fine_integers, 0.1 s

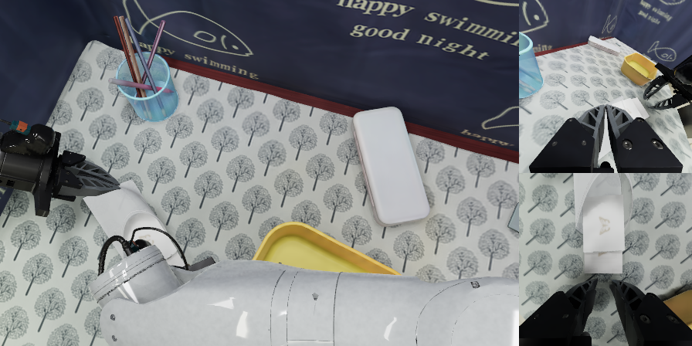R 263 120 42, 9 11 -99, 75 -66 -1, 25. L 387 262 85, 14 -81 -57, -83 -41 37, 0. Camera 268 -16 757, 29 9 -95, 27 -96 -1
26279,11989,4171,-27985,-12674,-1960,2519,38656,26161,8521,20272,-10164,7083,0

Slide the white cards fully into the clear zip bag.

26322,12034,3578,-27849,-13040,-1846,2514,39234,27646,7492,20786,-10520,6678,0
